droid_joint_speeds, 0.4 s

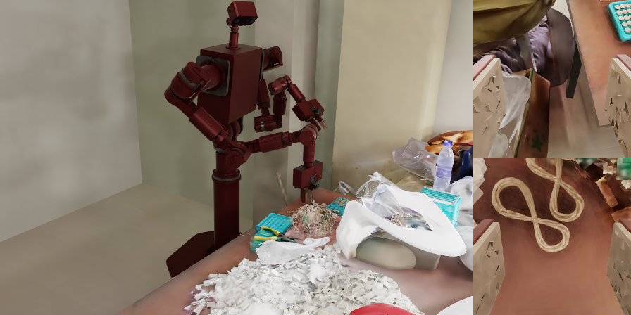R joints 143 -100 -96 -61 -3 108 28, 471 -187 51, 0 0 -100, -30 -95 0, 38. L joints 63 105 -37 -121 20 103 -25, 422 137 260, 72 -26 -64, -34 -94 0, 37. Base. Head -34 57. Camera 1001 -1877 863, -42 84 -34, 89 45 0

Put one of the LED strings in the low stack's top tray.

[0.00, 0.06, -0.12, -0.01, 0.13, 0.00, 0.09, 0.50, 0.00, 0.00, 0.00, 0.00, 0.00, 0.00, 0.00, 0.51, 0.000, 0.000, 0.000, 0.00, 0.00]
